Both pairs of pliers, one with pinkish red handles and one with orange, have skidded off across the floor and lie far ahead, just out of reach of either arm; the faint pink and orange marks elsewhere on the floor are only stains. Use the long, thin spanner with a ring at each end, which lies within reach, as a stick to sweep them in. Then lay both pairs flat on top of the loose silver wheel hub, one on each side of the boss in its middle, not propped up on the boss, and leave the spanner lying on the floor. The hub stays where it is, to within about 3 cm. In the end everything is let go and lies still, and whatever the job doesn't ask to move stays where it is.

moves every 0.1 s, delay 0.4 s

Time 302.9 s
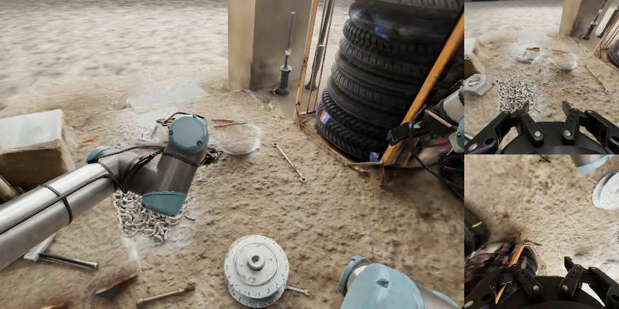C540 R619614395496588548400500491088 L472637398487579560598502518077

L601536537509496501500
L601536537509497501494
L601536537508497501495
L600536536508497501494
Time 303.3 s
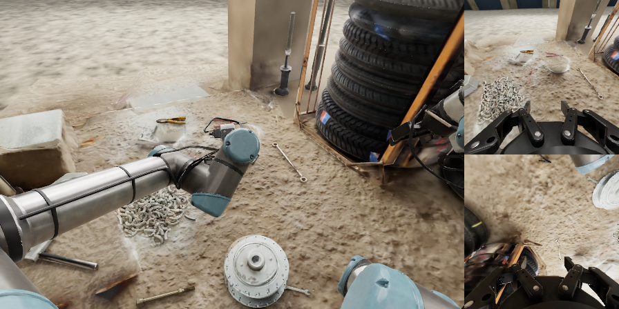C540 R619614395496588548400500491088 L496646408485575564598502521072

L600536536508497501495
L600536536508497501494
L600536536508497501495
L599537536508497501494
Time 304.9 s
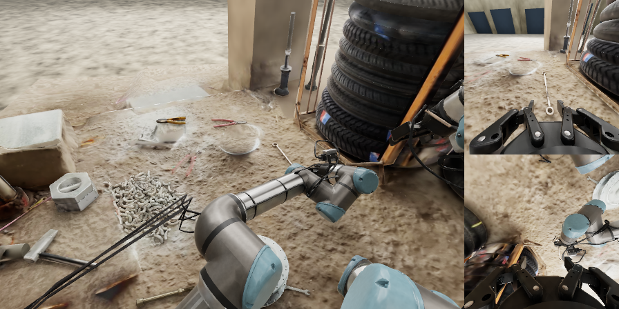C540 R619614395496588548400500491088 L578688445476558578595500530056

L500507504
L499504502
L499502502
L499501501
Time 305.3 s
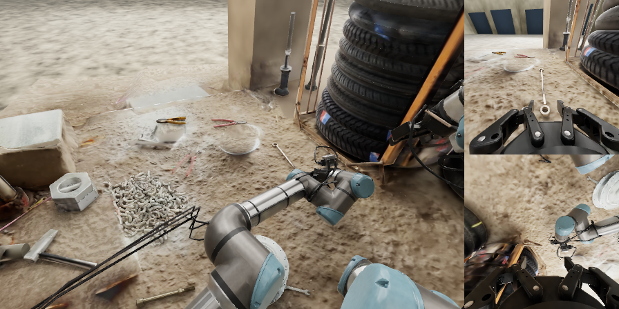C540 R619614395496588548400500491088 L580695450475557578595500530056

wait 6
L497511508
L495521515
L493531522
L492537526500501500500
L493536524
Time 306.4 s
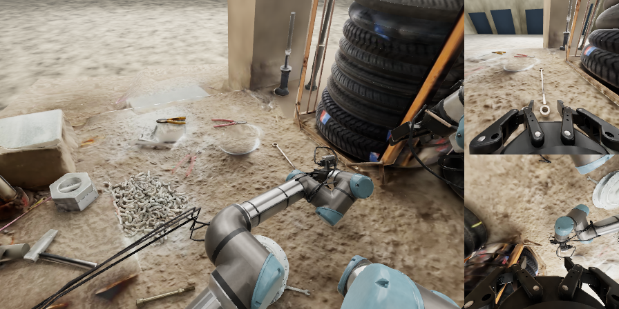C540 R619614395496588548400500491088 L579697450475557578595500530056

L494533520
L495529515
L496526512
L498519508500501500492
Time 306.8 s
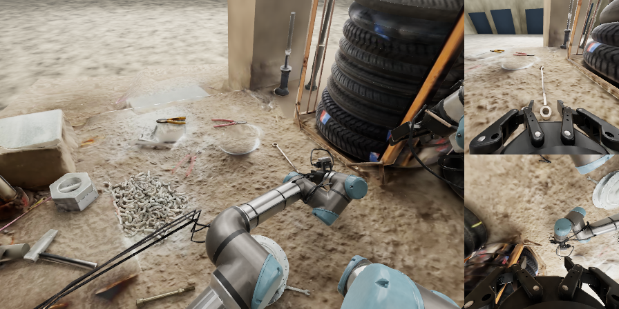C540 R619614395496588548400500491088 L578704456475557578595500530056

L499513505500500500492
L500507502500500500460
L500503501500500500460
L500501500500500500460
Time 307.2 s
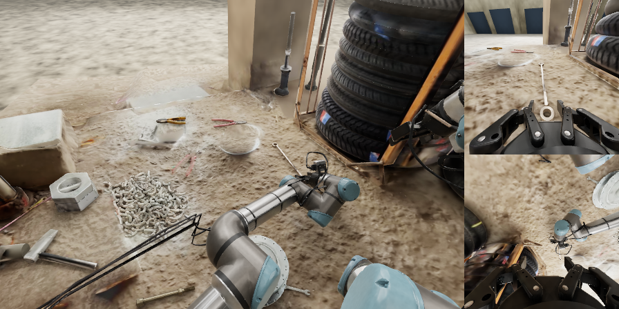C540 R619614395496588548400500491088 L576711459476557578596500530056

L500500500500500500460
L500500500500500500460
L500500500500500500468
L500500500500500500468
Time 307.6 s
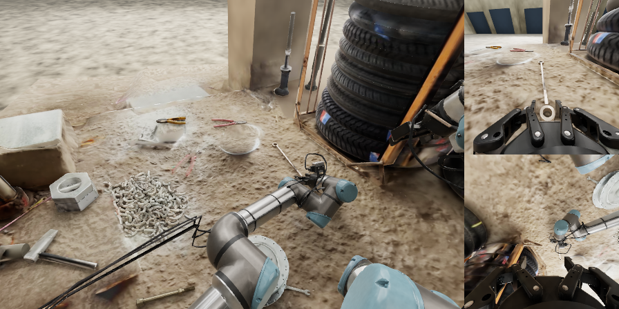C540 R619614395496588548400500491088 L576713460476557578596500529044

L500500500500500500468
L496489503
L492478505
L480465514500502500490
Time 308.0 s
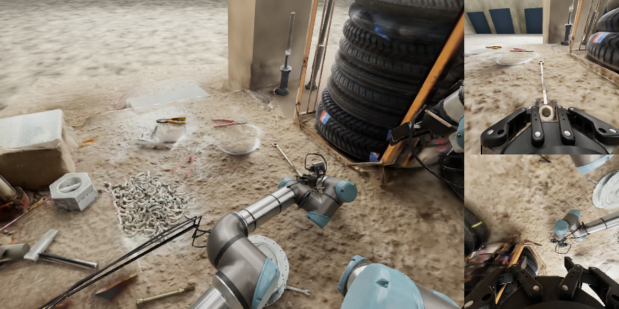C540 R619614395496588548400500491088 L576713460476557578596500529032

L469453522
L452458533500506499490
L438467542500508500490
L427478549500510500490
L420486553500511500490
L416491555500512500490
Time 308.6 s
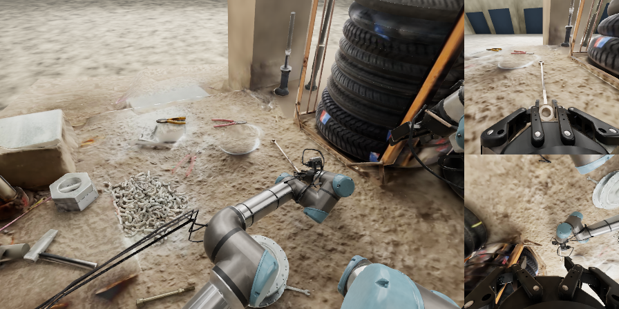C540 R619614395496588548400500491088 L571706464477557578596501528032

L414493557500512500490
L413495557500513500490
L413495558501513500490
L413496558501513499490
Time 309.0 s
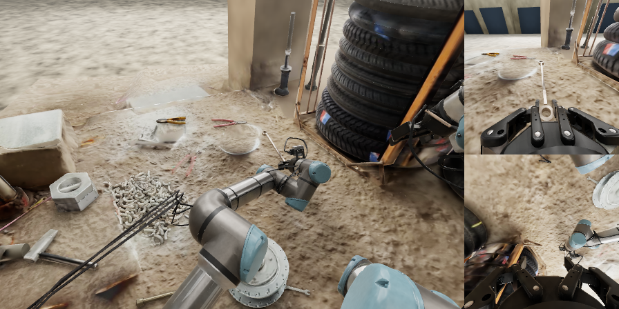C540 R619614395496588548400500491088 L556702474482558580598501521032

L413496558501513499490
L413496558501513499490
L413496558501513500490
L413496558500513500490
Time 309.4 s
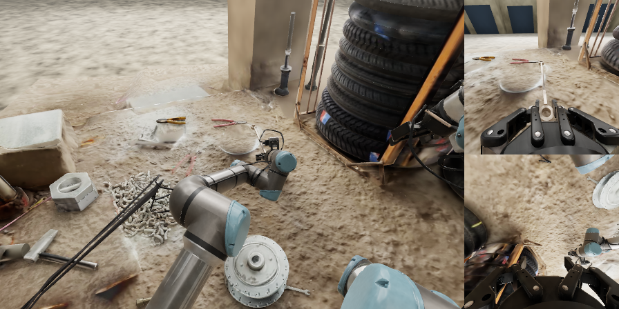C540 R619614395496588548400500491088 L532702490492558581600501510032

L413496558500512500490
L413496558500512500490
L412496558501512500490
L413496559501513500490
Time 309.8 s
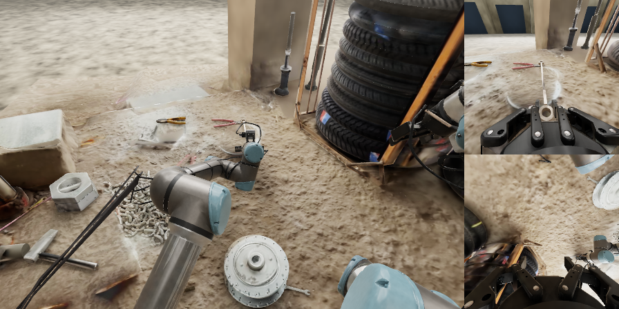C540 R619614395496588548400500491088 L514702502500558581600500500032

L412499558500513500490
L412499558500513500490
L412500558500513500490
L412500558500513500490
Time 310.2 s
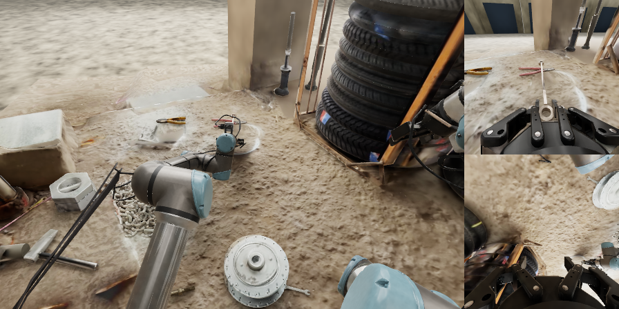C540 R619614395496588548400500491088 L493701516508558581600500490032

L413500558500513500490
L418500553500512500490
L424499549500511500490
L438499539500509500490
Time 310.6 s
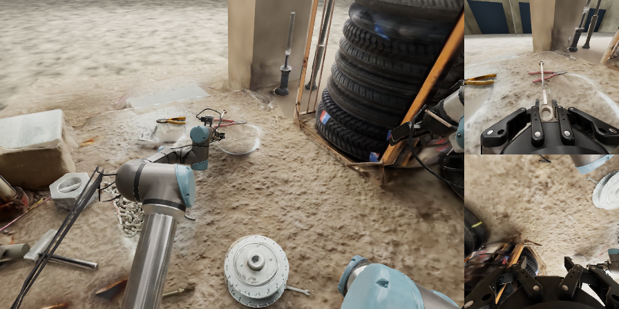C540 R619614395496588548400500491088 L469702532518559579598500478032

L451499531500507500490
L468499520500505500490
L481499512
L490499507
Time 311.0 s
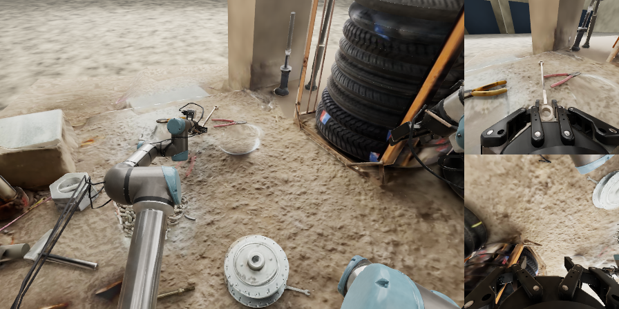C540 R619614395496588548400500491088 L449702545525559577595500469032

L496499503
L498499502
hold
hold
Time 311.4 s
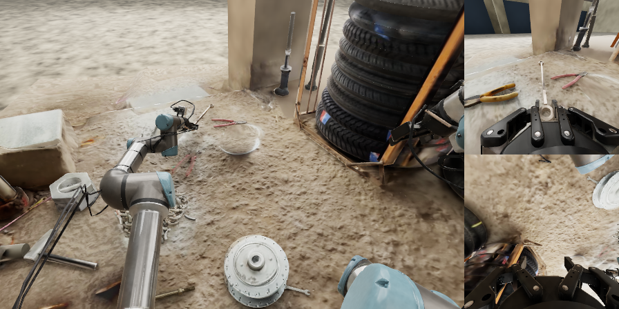C540 R619614395496588548400500491088 L442702550528559576594500465032

hold
hold
L501500499501504499490
L501500499501509499490
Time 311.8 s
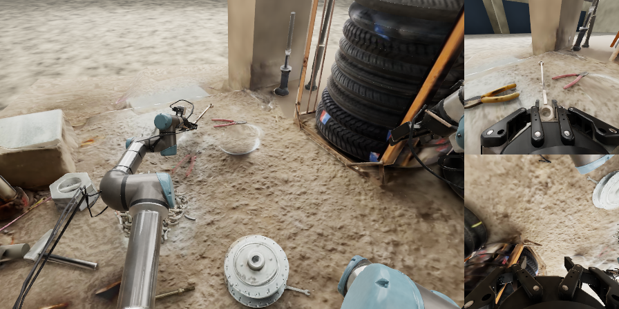C540 R619614395496588548400500491088 L441702550529559576594500465032

L501511499501509499490
L501521499501507499490
L501527499500505500490
L502529498499503501490
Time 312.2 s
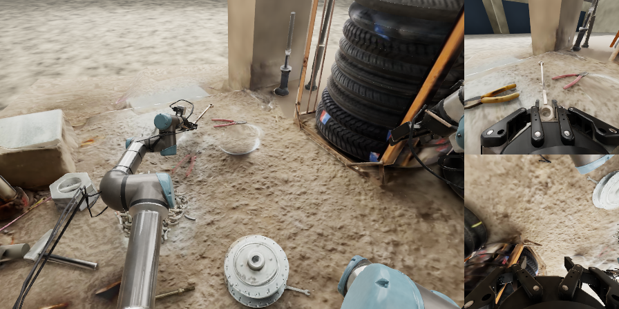C540 R619614395496588548400500491088 L441702550530558576593500464032

L508522495499508501490
L514515492498512501490
L520509488498517501490
L523504486498520501490
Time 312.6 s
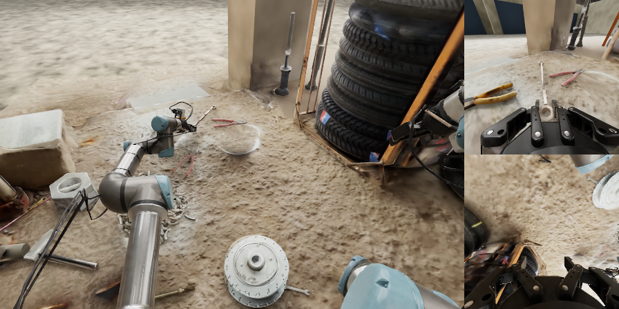C540 R619614395496588548400500491088 L441706550535558574591500458032

L528502484498521501490
L531501482498521501490
L540500482498518501490
L548500482498516501490
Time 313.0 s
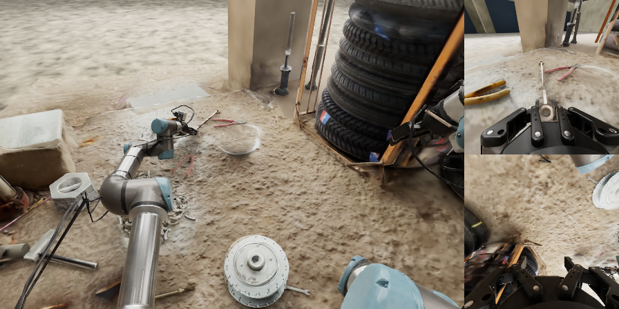C540 R619614395496588548400500491088 L444710548540559570587500450032

L558498481498512502490
L567495481499510502490
L569494480499508502490
L570496478499508502490
